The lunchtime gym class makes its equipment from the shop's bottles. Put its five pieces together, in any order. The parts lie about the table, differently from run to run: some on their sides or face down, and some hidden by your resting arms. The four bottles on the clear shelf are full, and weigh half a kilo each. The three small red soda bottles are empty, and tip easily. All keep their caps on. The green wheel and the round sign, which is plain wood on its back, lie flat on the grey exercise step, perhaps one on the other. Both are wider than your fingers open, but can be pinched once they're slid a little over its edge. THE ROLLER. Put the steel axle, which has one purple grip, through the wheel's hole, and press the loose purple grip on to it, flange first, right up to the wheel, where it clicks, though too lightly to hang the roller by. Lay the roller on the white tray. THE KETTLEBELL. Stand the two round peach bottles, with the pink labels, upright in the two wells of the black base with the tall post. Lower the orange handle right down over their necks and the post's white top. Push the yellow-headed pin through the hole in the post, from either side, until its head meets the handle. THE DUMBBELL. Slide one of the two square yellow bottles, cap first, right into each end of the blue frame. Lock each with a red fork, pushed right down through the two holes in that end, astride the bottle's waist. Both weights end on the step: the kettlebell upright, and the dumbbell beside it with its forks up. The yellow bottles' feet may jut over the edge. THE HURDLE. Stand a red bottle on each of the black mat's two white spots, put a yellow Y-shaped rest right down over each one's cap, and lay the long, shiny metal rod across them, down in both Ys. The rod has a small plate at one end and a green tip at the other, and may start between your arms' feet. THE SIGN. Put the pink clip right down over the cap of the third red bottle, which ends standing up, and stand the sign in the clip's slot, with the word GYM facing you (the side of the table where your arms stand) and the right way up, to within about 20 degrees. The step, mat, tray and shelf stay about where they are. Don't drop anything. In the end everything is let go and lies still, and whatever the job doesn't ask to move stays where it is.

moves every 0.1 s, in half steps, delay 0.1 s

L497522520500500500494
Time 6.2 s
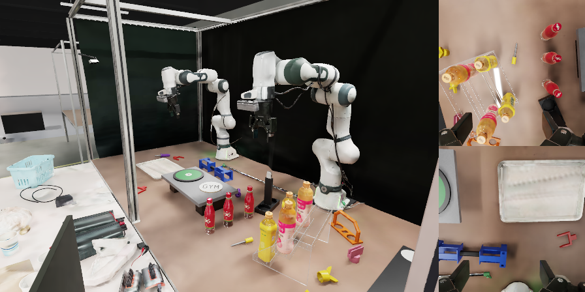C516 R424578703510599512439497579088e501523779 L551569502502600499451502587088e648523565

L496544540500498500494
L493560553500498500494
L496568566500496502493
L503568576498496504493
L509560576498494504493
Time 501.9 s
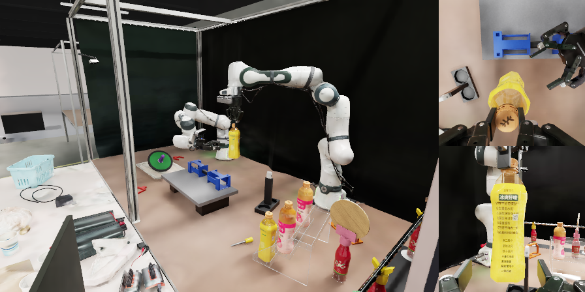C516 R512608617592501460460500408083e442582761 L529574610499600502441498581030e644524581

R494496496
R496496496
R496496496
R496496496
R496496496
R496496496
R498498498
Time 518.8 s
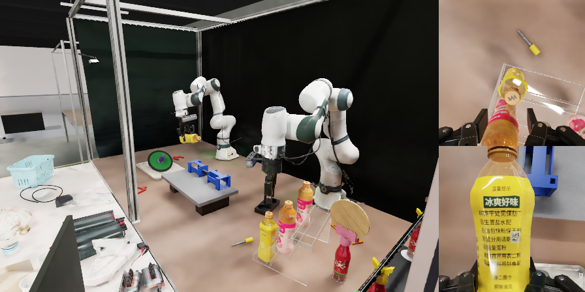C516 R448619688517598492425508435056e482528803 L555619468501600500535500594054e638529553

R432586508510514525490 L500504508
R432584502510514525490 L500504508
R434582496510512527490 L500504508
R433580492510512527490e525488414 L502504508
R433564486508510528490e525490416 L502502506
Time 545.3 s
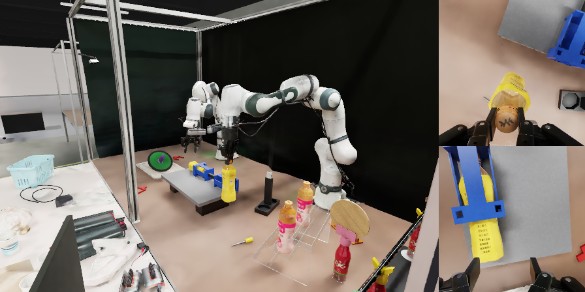C516 R455626644488599498412488454066e479535762 L516601528498600500553501585030e632529565

R428486494488518497494 L425500549498500498490
R425486493486524497494 L423502553
R415486493482528497494 L418500561498500498490
R431488492486524497500 L427504549
R434488494486526497500 L425506553
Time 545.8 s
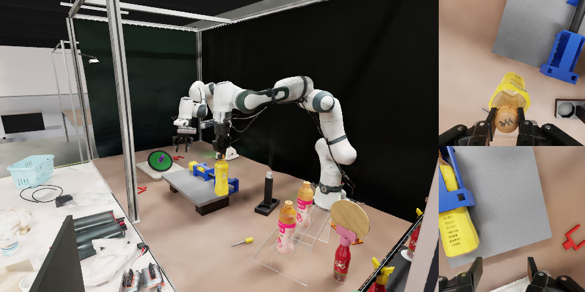C516 R440625644486599493408484465060e477535765 L508598539499600500557501582030e626532566

R433488492484528497500 L421508555500496498490
R425488493482532497500 L416508563500496498490
R440490494484524497500 L425510551
R432492494484528497494 L423518555498496498490
R426494495480532497494 L421524559498496498490
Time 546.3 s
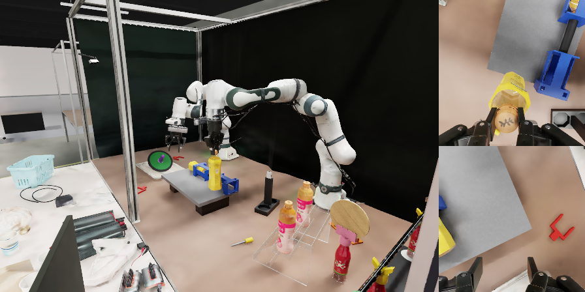C516 R428625645484598487404481481059e475535766 L499597550499600500558500581030e618537568

R430494494482532497495 L425526555
R420500497480534495500 L431536548
R414506497478536495500 L440546538500496500490
R426508495480532495500 L451546525
R421518493478532493494 L463546512
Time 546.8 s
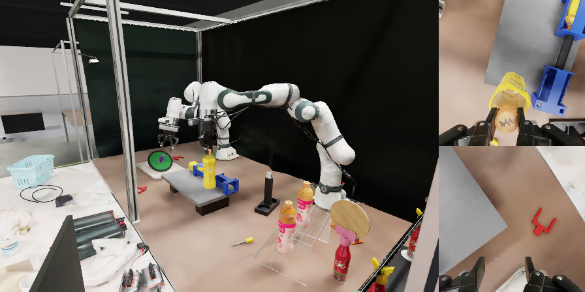C516 R414624646480596480402479502054e473536768 L492600559500600500559500580030e611543569

R419528491475534491494 L466542506498494502490
R427532488477530491494 L468536506498494502490
R425548491477530491500 L470534506498494504490
R423558489477530491500 L472534506498494504490
R425562489477530491500 L472534506498494504490
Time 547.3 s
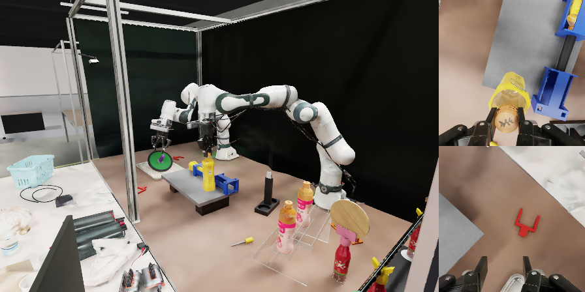C516 R400628647477593472404483523048e469538769 L490603559501600500560499580030e609545569

R431576488478528493500 L474534506498494502490
R441588486480528493500e456546475 L476530507498494502490
R449598485480526493500e458550470 L476528507498494502490
R465578484486518495500 L476526507498494502490
R473580484488516495500 L476526507498494502490
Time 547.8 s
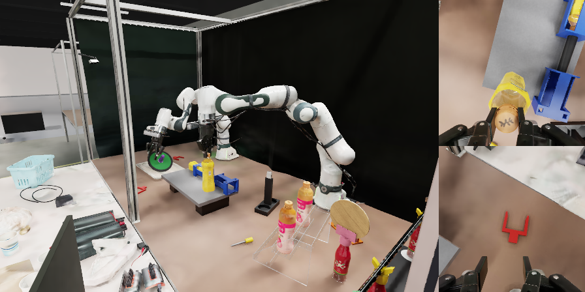C516 R389640648475590464409491540048e462544768 L490604559501600500560500580030e609545569

R475584483490516497500 L476526507498494502490
R471594486488518497500 L476526507498494502490
R477580485490514497500 L476526507498494502490
R479580483492512496500 L478524507
R479574481494510496500 L482516505
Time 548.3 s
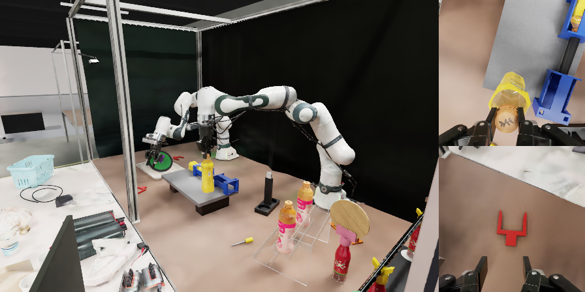C516 R386653648474588461413496549048e458550764 L489606560500600500559500581030e608545570

R477568479494510498500 L488506501
R475562478494510498500 L494496496
R475552478494508500500 L494492496
R477546477496506500500 L494492496
R479542477 L494492496
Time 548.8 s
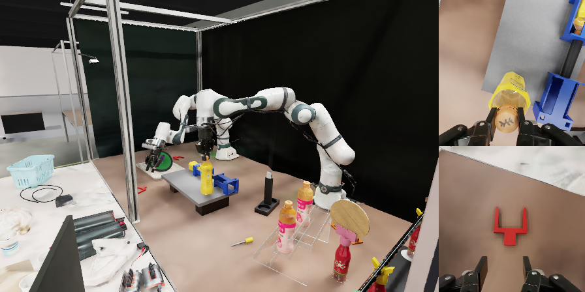C516 R384662647473587459415499553048e455554762 L488608561500600499558500581030e607546570

R479538477 L496492496
R479538477 L496492496
R479538477 L496492496
R481540477498504500500 L496494496
R481538479 L496494496
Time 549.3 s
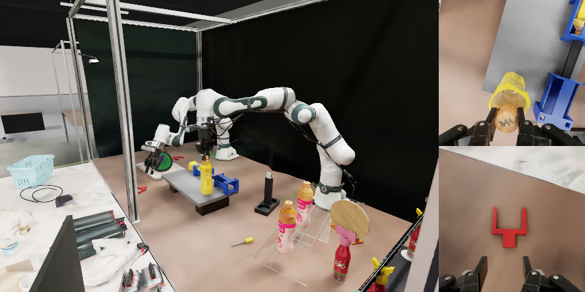C516 R383665646473587459416500554048e454557760 L488608561500600499558500581030e607546570

R483532481 L496494496
R485528481 L496494496
R485524483 L496494496
R487522485 L498496496
R487522485 L498496496
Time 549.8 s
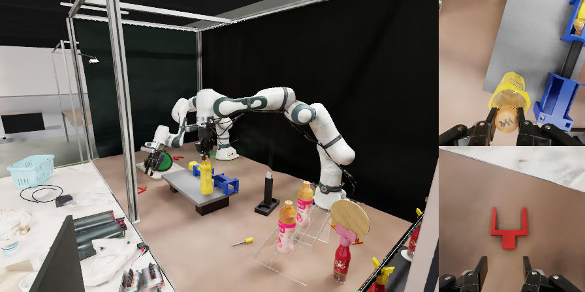C516 R382667645474587458416500554048e453559759 L488608561500600499558501582030e607546570

R487522487 L498496496
R487522487 L498496496
R487522487 L498496496
R487522487 L498496496
R487522487 L498496496
R489520487 L498498496
R493516488
R496508492
R496502496
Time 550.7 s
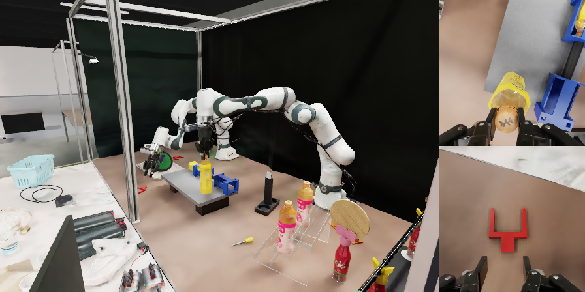C516 R381670644473587458416500555048e453561758 L487607560499600499558501582030e607546570

R498496502
R498494504
R500494504
R502496504 L502498502
R502496506 L504498502
R502496506 L504498502
R502496506
R502496506
R502496506
R502496506 L504504500
R502496506 L502508500
R502496506 L502512500
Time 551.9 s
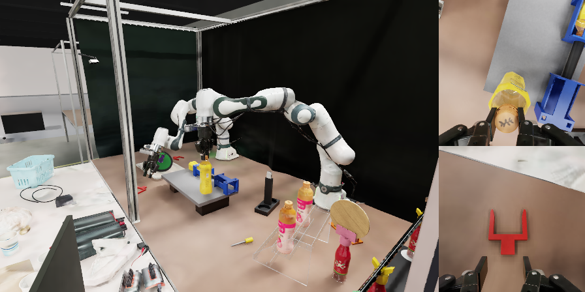C516 R380670643473587458416500555048e452562757 L487608560500600499558501582030e607547570

R502496506 L502518502
R502496506 L502520502
R502496506 L502522502
R502496506 L502520500
R502498506 L502520500
R502498506 L500518500
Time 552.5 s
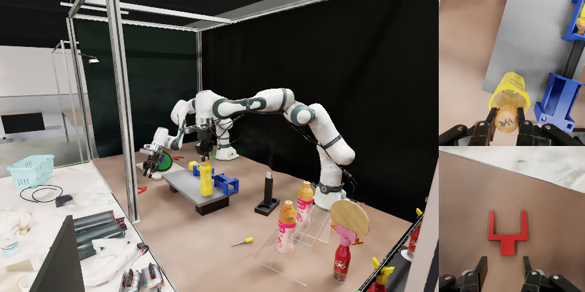C516 R380670643472586458416500555048e452562757 L487610560501600499558500582030e606547570

R504500506 L500518500
R504502506 L500518500
R504502506 L500518500
R504502506 L500516500
R504502506 L500512500
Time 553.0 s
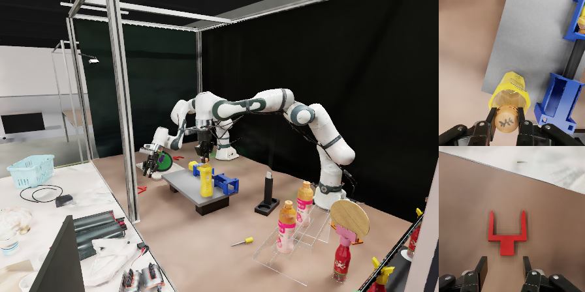C516 R380669643472586458416500555048e452562757 L487612560501600499558500582030e606548570

R504502506 L500510500
R504502506 L500508500
R504502504 L500508500
R502500504 L500508500
L502506500
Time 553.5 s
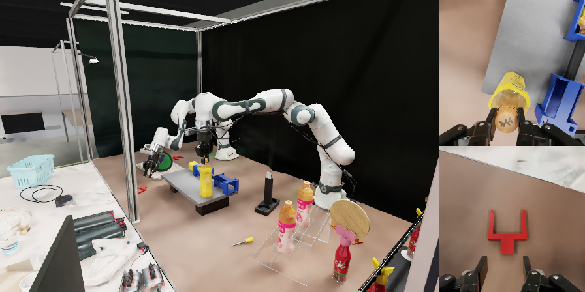C516 R381670643472587458416500555048e452562757 L487612560500600499558500582030e606548570

L506504500
L508504500
L508504500
L508504500
L508504500
L508504500
L508504500
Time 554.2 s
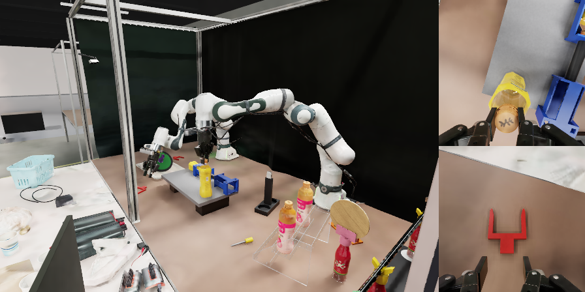C516 R380670644472587458416500555048e452562757 L486613560500600499558501582030e606547570

L506504500
L506504500
L504504500
L504504500
L504504500
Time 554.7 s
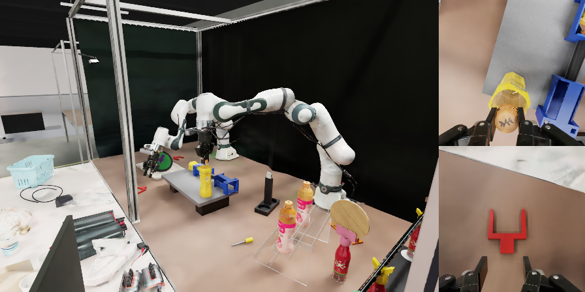C516 R380670644472587458416500555048e452562757 L487613560499600499558502582030e607546570

L500502498
L498500498
L498500498502498498522
L498500498502498498522
L498500498502500498522
L498500498502500498517
L496500500502500498505
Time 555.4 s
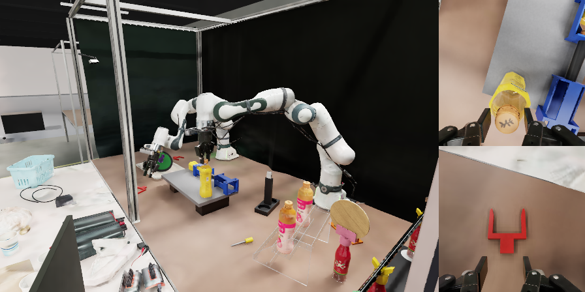C516 R380670644472587458416500555048e452562757 L487613560499600499558502582049e607546570

hold
hold
hold
hold
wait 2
L498506500
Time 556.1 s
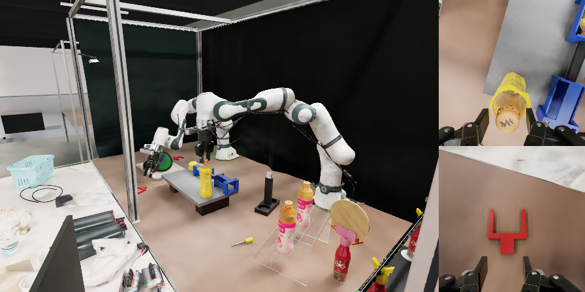C516 R381670644473587458416500555048e452562757 L487612560499600499558502582052e607546570

L498498500
L496490500
L496474502
L496460502
L496438504
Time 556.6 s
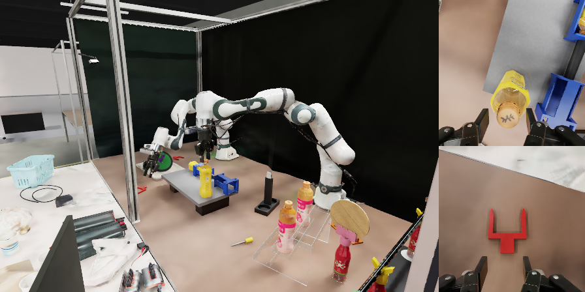C516 R381670644473587458416500555048e452562757 L487610560500600499557501582052e607547570

L494420506
L499404490514506507505
L504394474527512514505
L513428455541518520509
L526462438547522521505
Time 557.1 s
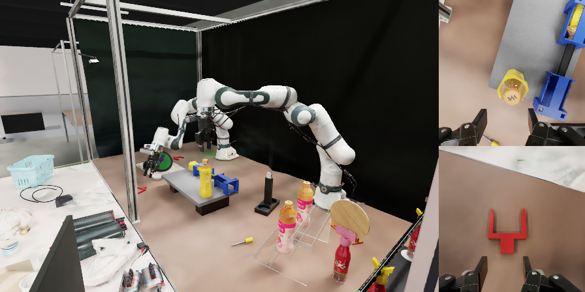C516 R381670644473587458416500555048e452562757 L487594557497600504558499582056e607547567

L531506448549524523509
L530538470548524525505
L526558498548522527509
L527562516546520527505
L525558522544518529509
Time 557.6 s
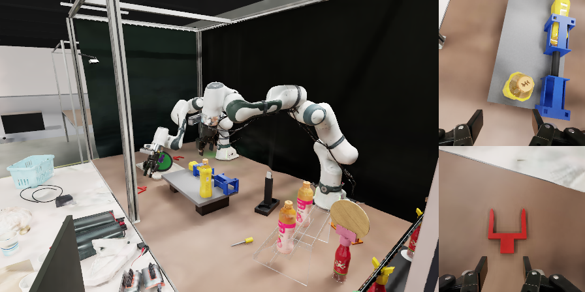C516 R381670644473587458416500555048e452562757 L489596545485592535569484571067e613544555

L525552521542518532505
L525548517540516534509
L523544515540514534505
L521544515540512536509
L515544513540510536505
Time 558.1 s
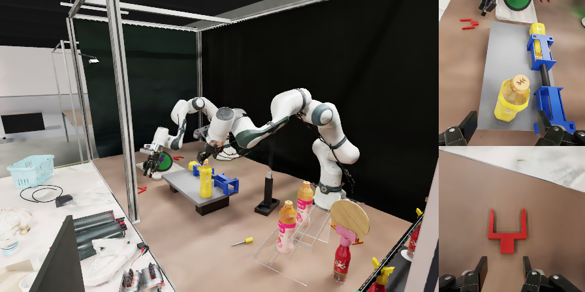C516 R381670644473587458416500555048e452562757 L491607545476575562580479557078e618543549

L509548511540508536509
L503554510540506538500
L499558510542506537500
L499560510542506537500
L499562510542506539500
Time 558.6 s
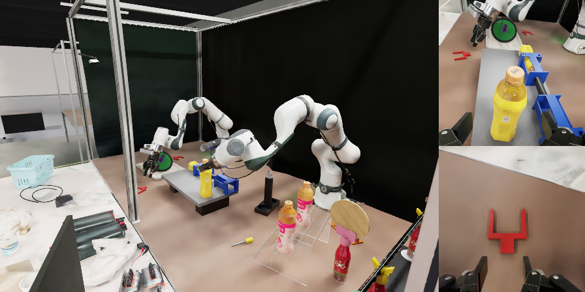C516 R381670644473587458416500555048e452562757 L493616545468551580587483546088e619547540

L498560508544504539500
L498568508544502539500
L498572506544502539500
L496550506534500530500
L490544505528498526500
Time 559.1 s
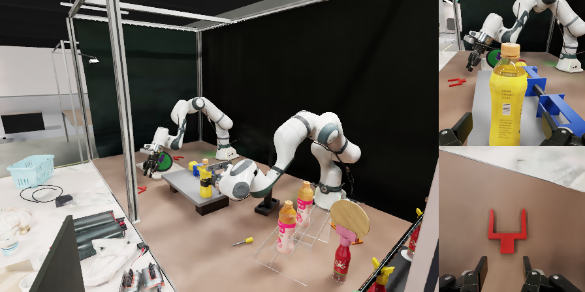C516 R381670644473587458416500555048e452562757 L494631546464523590592491539088e616560529

L486534503523498523500
L486530505521498523500
L486528505519496521500
L486520503515496517500
L488514503513496513500
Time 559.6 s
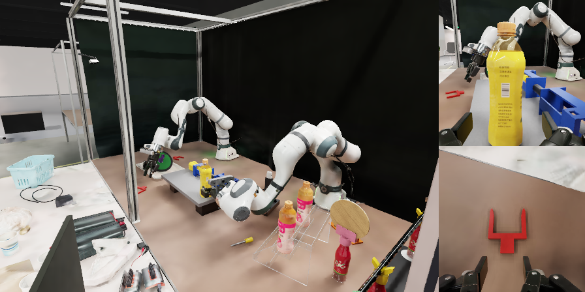C516 R381670644473587458416500555048e452562757 L494640546464508593593496537088e613571524

L488508503511496511500
L488506505509494509500
L490508505509494509500
L490508507508494507500
L490510507508496507500
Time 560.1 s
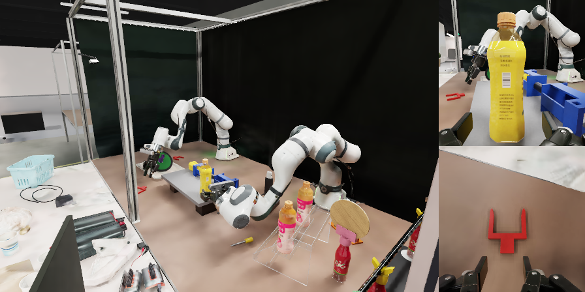C516 R381670644473587458416500555048e452562757 L494644546463504593593497537088e612576522

L490508507506496508500
L490502505506496508500
L490498505506496508500
L492494506504496508500
L492494506504496508500
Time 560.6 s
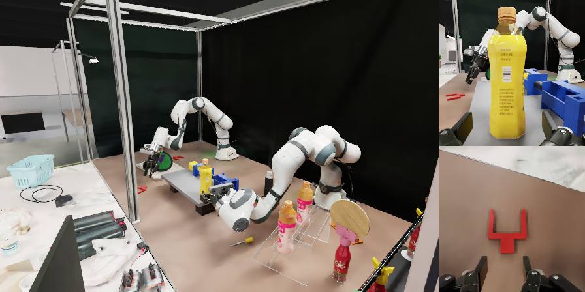C516 R381670644473587458416500555048e452562757 L494646546463503593593498537088e611579522

L492494506504496506500
L492494506504496506500
L492494506504496506500
L492494506504496506500
L494494508504496506500
L494494508504496506500
L494496506504496504500
L494498504504496504500
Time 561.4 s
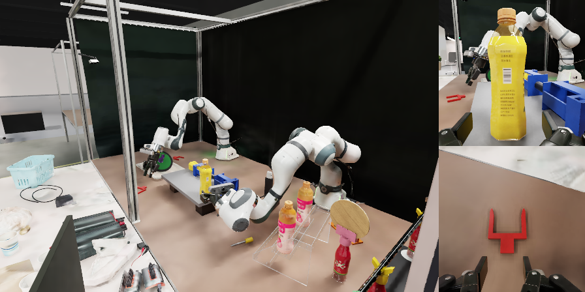C516 R381670644473587458416500555048e452562757 L493646546463502593593499537088e611579521

L496498504504496504500
L496496504504496504500
L496496504504496504500
L496496504504496504500
L496496504504496504500
L496496504504496504500
L498498504
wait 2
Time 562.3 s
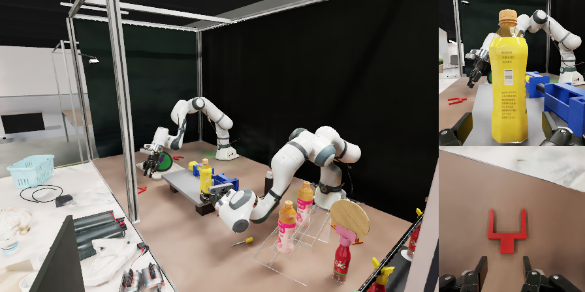C516 R381670644473587458416500555048e452562757 L492645547462500593593499538088e611580521

hold
hold
hold
hold
hold
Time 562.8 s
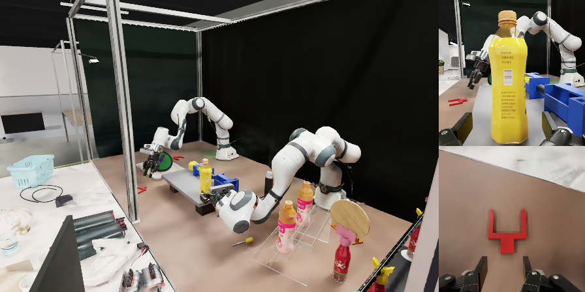C516 R381670644473587458416500555048e452562757 L493645547462499592592499538088e612580521

L491498521
L482498539498498500500
L475498556
L476500562498498498500
L481502549
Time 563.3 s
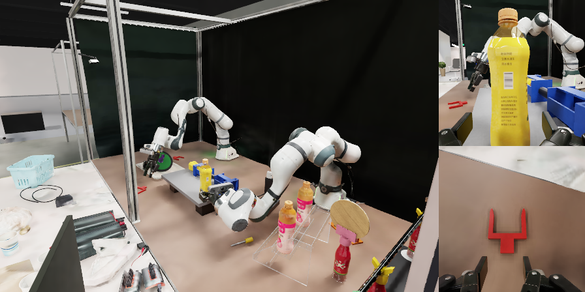C516 R381670644473587458416500555048e452562757 L490645552461497592592500539088e611580522

L485502543494498498500
L488500535494500498500
L490498529494500498500
L492498527494500498500
L491498523494500498500
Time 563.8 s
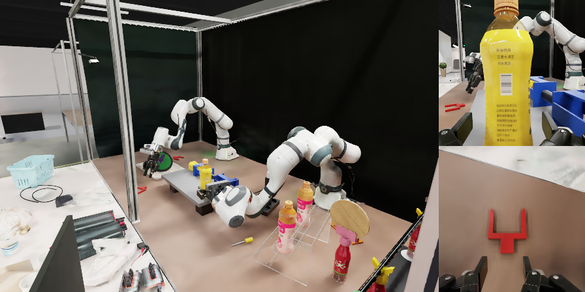C516 R381670644473587458416500555048e452562757 L487645559460497592592499540088e609579524

L493498522494500498500
L493498518494500498500
L493498520494500498500
L493498520494500498500
L495500516494500498500
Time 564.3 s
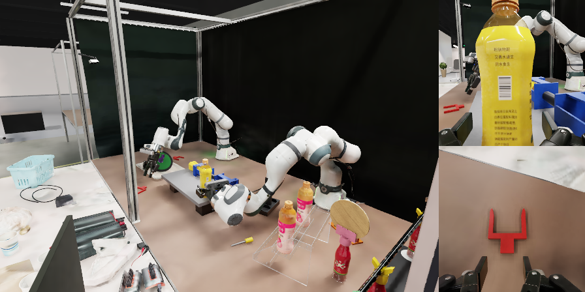C516 R381670644473587458417500555048e452562757 L486645562460496592592499540088e608579525

L497500512494500498500
L498500506494500498500
L498498504494500498500
L498498504494500498500
L498498504494500498500
L498498504494500498500
L500498504
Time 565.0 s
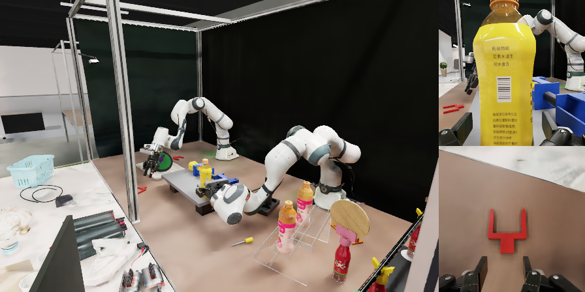C516 R381670644473587458416500555048e452562757 L485645564460497592592500540088e608578525

hold
hold
L504506498
L502508498
L502506498
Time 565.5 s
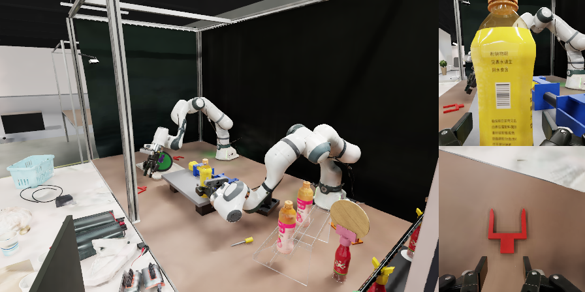C516 R381670644473587458416500555048e452562757 L485644564460499592592500540088e608577526

hold
hold
L500498502500502500460
L500498502500502500460
L500498500500502500460
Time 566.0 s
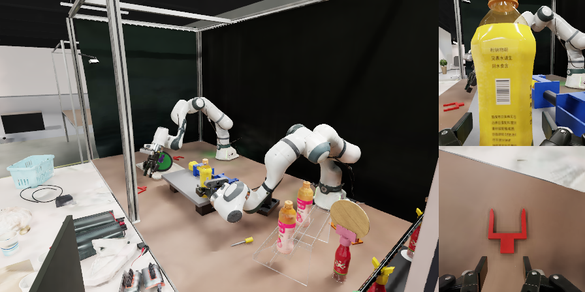C516 R381670644473587458416500555048e452562757 L485645564460499592592500540080e608577526

L500498500500500500460
L500498500500500500460
L500498500500500500460
L500498500500500500460
L500498500500500500460
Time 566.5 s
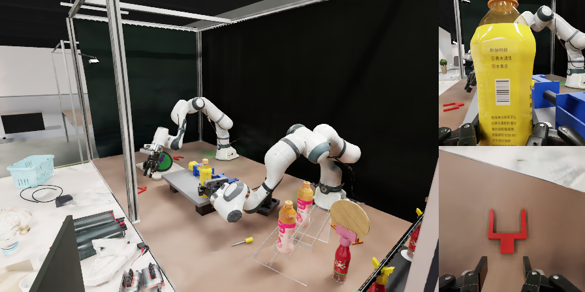C516 R381670644473587458416500555048e452562757 L485645564460500592592500540057e608576526

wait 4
L500492500
L500486500
L500472500
L500460500
L500436500
L500414500
L500398500
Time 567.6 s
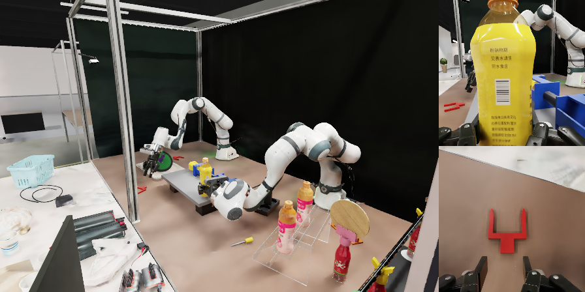C516 R381670644473587458416500555048e452562757 L485643564459501591591501541056e609574527

L502388500
L504410500508502496490
L506434500508502496490
L506456500510502497490
L504470498512502497490
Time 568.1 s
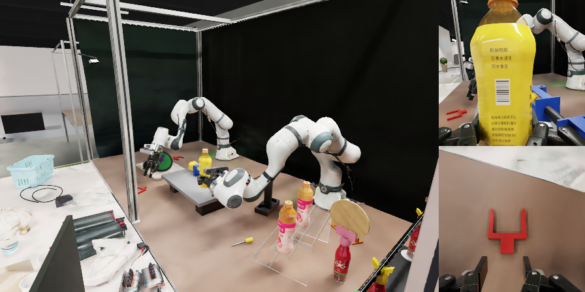C516 R381670644473587458416500555048e452562757 L485631564460504591591503540056e611566529

L502472496512500497490
L500470496512500497490
L498468494512500499490
L496466496510500499490
L496466496510502499490
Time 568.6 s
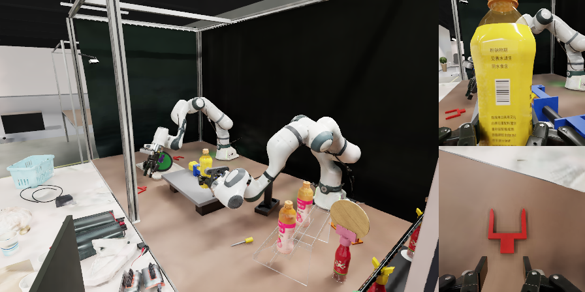C516 R381670644473587458416500555048e452562757 L486632564460503591591502540056e611565529

L496466496510502499490
L496466496510502499490
L496466496510502499490
L496466496510502499490
L496468496510502499490
L498474494508502500490
L498484494
L498492496
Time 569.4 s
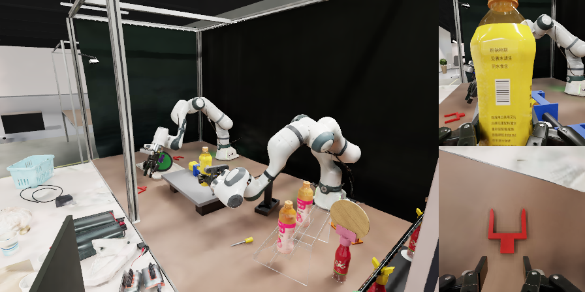C516 R381670644473587458416500555048e452562757 L486628564460501591591500540056e612565529

L496494498
L496494498
L496494498
L496496496
L496496496
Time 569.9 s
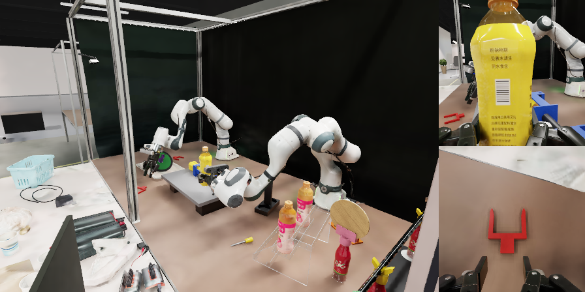C516 R381670644473587458416500555048e452562757 L486628564460500592592499540056e612565528

L496498498
L496498498
L496498498
L496498498
L496498498
L496498498
hold
L498504498
L498506500
L498506500
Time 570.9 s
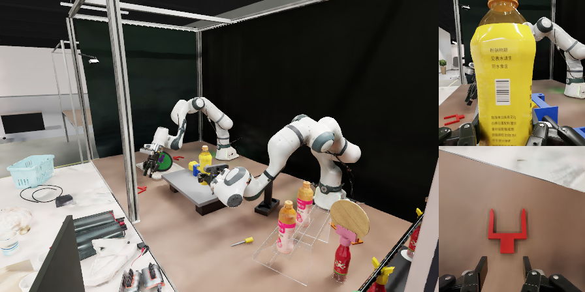C516 R381670644473587458416500555048e452562757 L486627564460500592592499540056e612565528

L498506500
L498506500
L498506500
L500504500
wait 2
L508456498492500496490
